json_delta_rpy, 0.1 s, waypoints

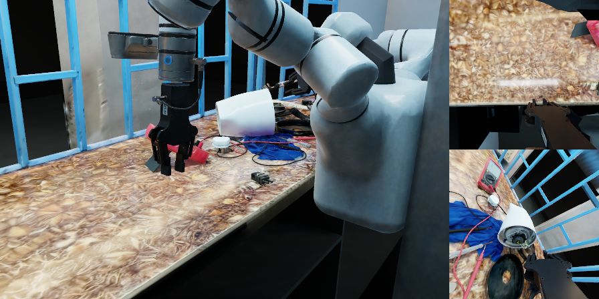R 385 -350 150, 86 14 -48, 50 -41 77, 27. L 208 346 132, 0 10 -99, -2 -99 -10, 27. Camera -244 780 372, 59 -74 -32, -78 -62 0

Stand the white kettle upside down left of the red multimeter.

{"right": {"position": {"x": 23.6, "y": 15.4, "z": -4.0}, "rotation": {"roll": -7.5, "pitch": -3.1, "yaw": 4.2}, "grip": 0.43}, "left": {"position": {"x": 0.6, "y": 48.6, "z": -0.8}, "rotation": {"roll": -0.8, "pitch": -0.1, "yaw": 1.4}, "grip": 0.42}}
